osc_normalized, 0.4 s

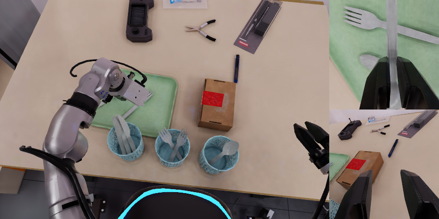R 292 -287 186, 86 42 -28, 35 -90 -27, 33. L 375 170 65, 11 -8 -99, -92 36 -14, 11. Camera 96 15 669, 38 5 -92, 12 -99 0

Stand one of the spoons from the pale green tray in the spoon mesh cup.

[-0.077, 0.262, 0.057, 0.265, -0.065, 0.315, 0.22, 0.031, -0.150, 0.143, 0.133, -0.157, -0.390, 1.00]
